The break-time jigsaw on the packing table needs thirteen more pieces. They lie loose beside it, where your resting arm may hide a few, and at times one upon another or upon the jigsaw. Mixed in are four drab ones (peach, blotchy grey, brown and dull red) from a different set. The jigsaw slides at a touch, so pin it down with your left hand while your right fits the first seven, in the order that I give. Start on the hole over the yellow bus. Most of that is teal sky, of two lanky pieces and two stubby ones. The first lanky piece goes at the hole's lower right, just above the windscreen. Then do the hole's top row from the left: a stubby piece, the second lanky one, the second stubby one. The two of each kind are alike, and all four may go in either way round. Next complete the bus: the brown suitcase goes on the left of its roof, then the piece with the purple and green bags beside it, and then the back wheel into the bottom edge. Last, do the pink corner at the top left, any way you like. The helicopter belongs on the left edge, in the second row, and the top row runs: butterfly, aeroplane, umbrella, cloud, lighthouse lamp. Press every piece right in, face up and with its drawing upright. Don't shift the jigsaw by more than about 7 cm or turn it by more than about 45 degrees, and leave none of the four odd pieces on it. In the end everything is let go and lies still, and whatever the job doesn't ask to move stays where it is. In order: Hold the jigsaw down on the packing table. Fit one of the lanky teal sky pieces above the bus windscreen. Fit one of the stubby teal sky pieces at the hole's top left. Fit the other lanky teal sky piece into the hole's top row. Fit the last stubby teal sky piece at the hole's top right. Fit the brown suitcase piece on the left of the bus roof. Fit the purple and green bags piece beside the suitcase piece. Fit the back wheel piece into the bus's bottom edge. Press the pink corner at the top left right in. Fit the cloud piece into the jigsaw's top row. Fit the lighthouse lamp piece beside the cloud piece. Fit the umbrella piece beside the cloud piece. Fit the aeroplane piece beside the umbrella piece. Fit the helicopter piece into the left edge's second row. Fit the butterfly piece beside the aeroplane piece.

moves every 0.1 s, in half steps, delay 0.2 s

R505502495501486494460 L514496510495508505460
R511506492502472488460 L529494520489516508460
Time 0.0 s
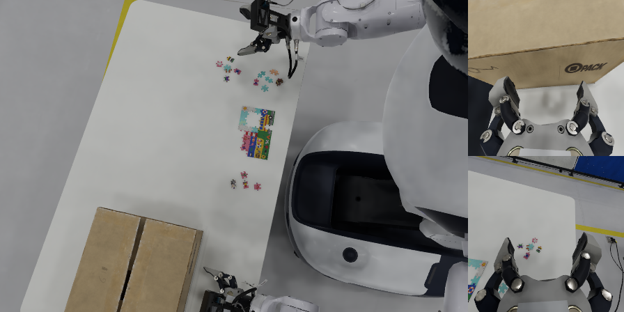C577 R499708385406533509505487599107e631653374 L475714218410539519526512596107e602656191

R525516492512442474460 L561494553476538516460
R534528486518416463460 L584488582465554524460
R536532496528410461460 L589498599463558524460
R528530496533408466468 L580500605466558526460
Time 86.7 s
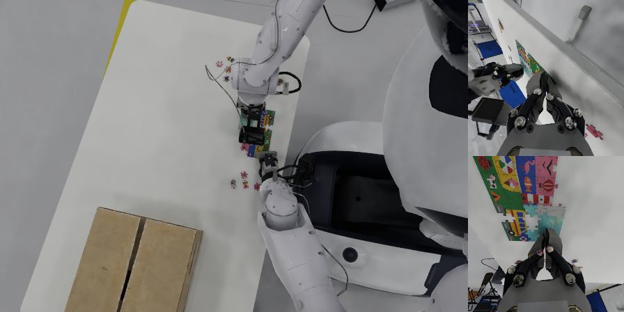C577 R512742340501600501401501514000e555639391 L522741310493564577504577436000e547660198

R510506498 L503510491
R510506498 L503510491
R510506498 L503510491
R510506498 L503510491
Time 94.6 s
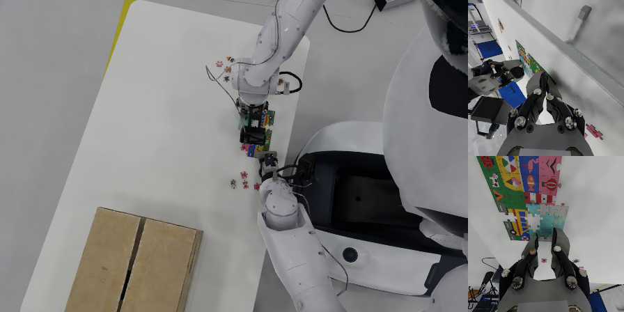C577 R512742340502600501401502513024e554639391 L522741310493564577504577436000e547660198

L503510491
L503510491
L503510491
L503510491
L503510491
L503510491
L503510491
L503510491
L503510491
L503510491
R500500500500500502489 L503510491
R500500500500500502489 L503510491
R502500500500500500493 L503510491
R502500502 L503510491
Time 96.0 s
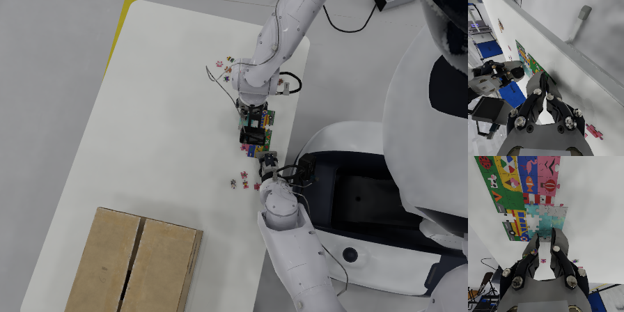C577 R512742339502600501401501513017e555639391 L522741310493564577504577436000e547660198

L503510491
L503510491
R500500502500500500506 L503510491
R500498500 L503510491
R500490500 L503510491
R500484500 L503510491
R496478499 L503510491
R492474499 L503510491
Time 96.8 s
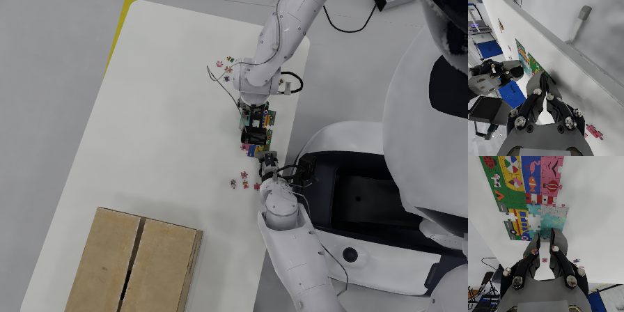C577 R513741340502600501401502513017e555638391 L522741310493564577504577436000e547660198

R490482500 L501510492
R490490502 L501510492
R494494501 L503510491
R494496501 L503510491
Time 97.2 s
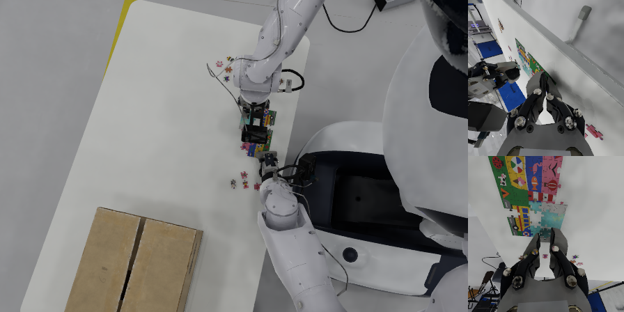C577 R513738339502600501401502513017e555637392 L522741310493564577504577436000e547660198

R492496499 L501510492
R492496499 L503510491
R494496499 L503510491
L503510491
L501510492
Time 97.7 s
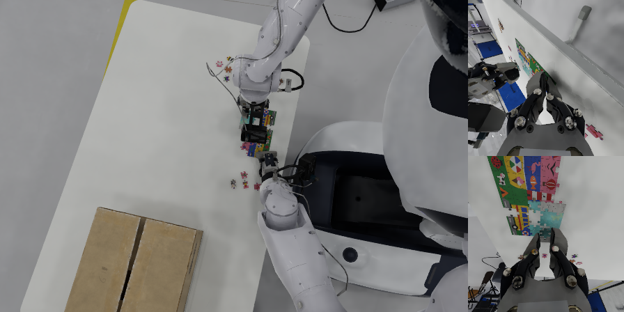C577 R513738340502600501401502513017e555637392 L522741310493564577504577436000e547660198

L501510492
L503510491
L503510491
L503510491
R500512502500504500500 L503510491
R501526504500510500500 L503510491
R505524503500508498500 L503510491
R506514501 L503510491
R502506500 L503510491
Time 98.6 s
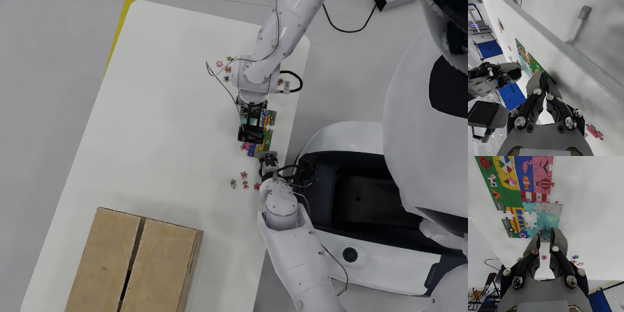C577 R512740340502600501402501518017e555638392 L522741310493564577504577436000e547660198

R502504500 L503510491
R504504497 L503510491
R504504497 L501510492
R504502499 L503510491
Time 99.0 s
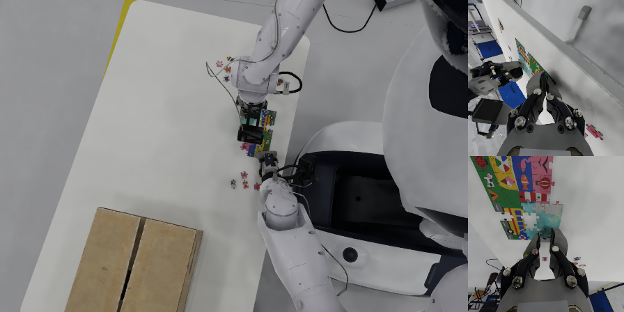C577 R512741340502600501402502518017e555638391 L522741310493564577504577436000e547660198

L503510491
L503510491
L503510491
L503510491
L501510492
L503510491
L503510491
L503510491
R502502502 L503510491
R507502503 L503510491
R507502503 L503510491
L503510491
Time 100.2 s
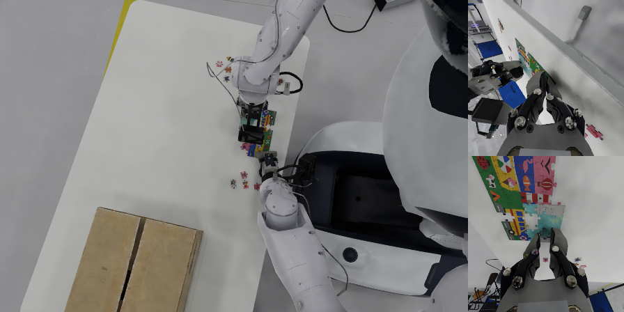C577 R513741340502600501402502518017e555638391 L522741310493564577504577436000e547660198

L501510492
L503510491
L503510491
L503510491
L503510491
L503510491
L503510491
L503510491
L503510491
L503510491
L503510491
R500500500500500500514 L503510491
L503510491
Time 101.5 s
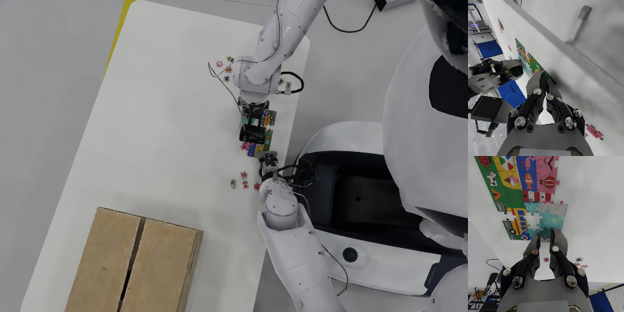C577 R513741341502600501402502518017e556638392 L522741310493564577504577437000e547660198

L503510491
R500500500500500500492 L503510491
R500500500500500500490 L503510491
R500500500500500500493 L503510491
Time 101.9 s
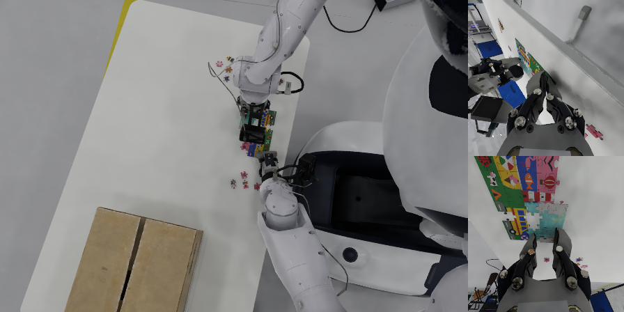C577 R513741341502600501402502518025e556638392 L522741310493564577504577437000e547660198

L503510491
L503510491
L503510491
L503510491
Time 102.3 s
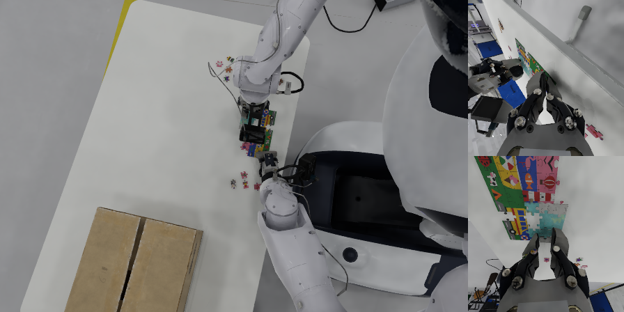C577 R513741340502600501402502518021e556638392 L522741310493564577504577437000e547660198

L503510491
L503510491
R500496500 L503510491
R500492500 L503510491
R497494496500500500479 L502510489
R495498495500500502479 L503510491
R493500495500500502489 L503510491
R495504495 L503510491
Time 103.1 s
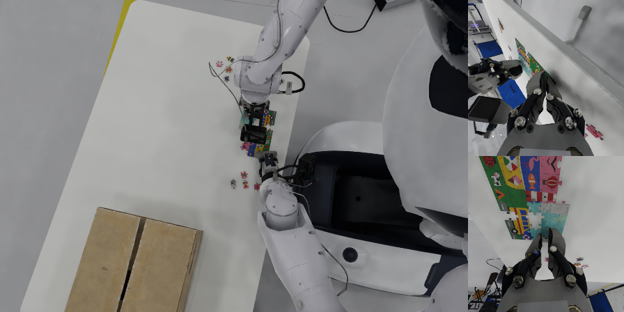C577 R514741340502600501402502518000e556638392 L522741310493564577504577437000e547660198

R497504496 L503510491
R500506498 L503510491
R501504496 L503510491
R501502494 L503510491
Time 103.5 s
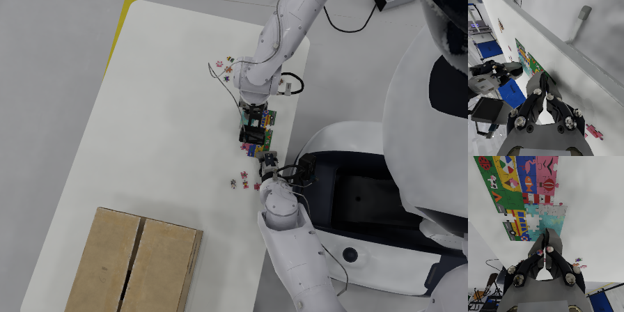C577 R513742340502600501402501518000e555639391 L522741310493564577504577437000e547660198

R501502496 L500510490
R504502497 L503510491
R504502499 L503510491
R502500502 L503510491
R500500502 L503510491
L503510491
R496500501 L502510489
R494500499 L502510489
R496500499 L503510491
R495500497 L503510491
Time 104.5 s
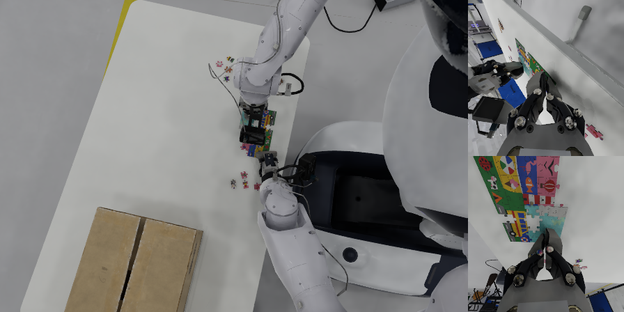C577 R513742340502600501402502517000e555639391 L522741310493564577504577437000e547660198

R498500498 L503510491
R500500500 L503510491
R504502501 L503510491
R507504503 L503510491
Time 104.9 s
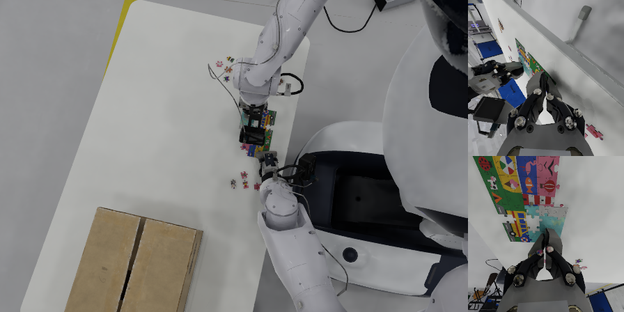C577 R513742340502600501402502517000e555639391 L522741310493564577504577437000e547660198

R507504503 L502510489
R506504501 L502510489
R506504501 L503510491
R506504501 L503510491
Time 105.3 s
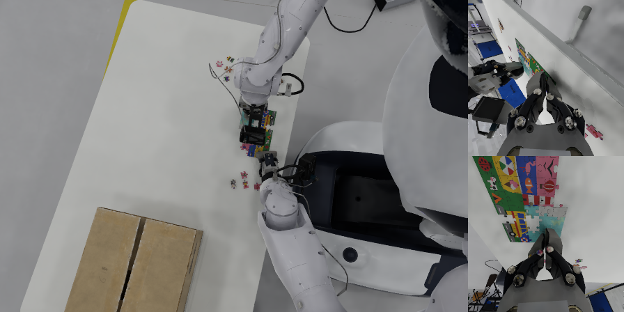C577 R513742340501600501402501518000e556639391 L522741310493564577504577437000e547660198

R506504501 L503510491
R506504501 L503510491
R506504501 L503510491
R504502501 L503510491
R504502501 L502510489
R504502501 L503510491
R504502501 L503510491
R504502501 L502510489
R504502501 L502510489
R504502501 L503510491
R504502501 L503510491
R504502501 L502510489
R504502501 L503510491
R500500500 L503510491
R498496498 L502510489
R496494499 L502510489
R496492499 L503510491
R494490489 L503510491
R493490481 L503510491
R490492477 L502510489
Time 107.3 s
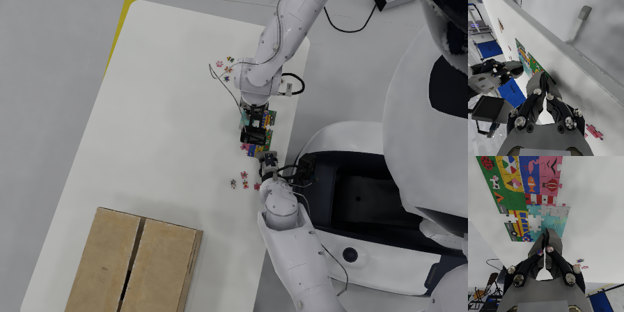C577 R514742340503600501402502518000e555639391 L522741310493564577504577437000e547660198

R491492479 L502510489
R490496487 L503510491
R491500493 L503510491
R491502495 L502510489
